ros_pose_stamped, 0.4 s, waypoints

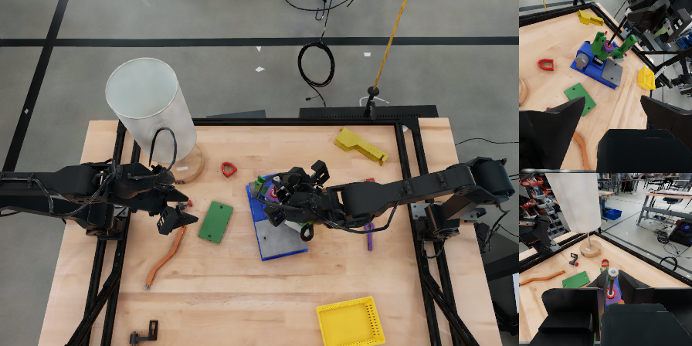R 62 -18 240, 63 59 -50, 69 -73 0, 13. L -1 199 216, 0 -76 -65, -77 -41 49, 79. Camera -271 15 1049, 40 1 -92, 1 -100 -1
right_pose: {position: {x: 0.0625, y: -0.0181, z: 0.2403}, orientation: {x: -0.806, y: -0.320, z: -0.462, w: 0.185}}
right_gripper: {position: 0.0133}
left_pose: {position: {x: -0.0013, y: 0.1986, z: 0.2162}, orientation: {x: 0.821, y: -0.386, z: 0.177, w: 0.381}}
left_gripper: {position: 0.0788}

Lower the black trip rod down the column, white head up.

right_pose: {position: {x: 0.0631, y: -0.0175, z: 0.2136}, orientation: {x: -0.806, y: -0.320, z: -0.462, w: 0.184}}
right_gripper: {position: 0.0000}
left_pose: {position: {x: -0.0011, y: 0.1986, z: 0.2163}, orientation: {x: 0.821, y: -0.386, z: 0.177, w: 0.381}}
left_gripper: {position: 0.0791}
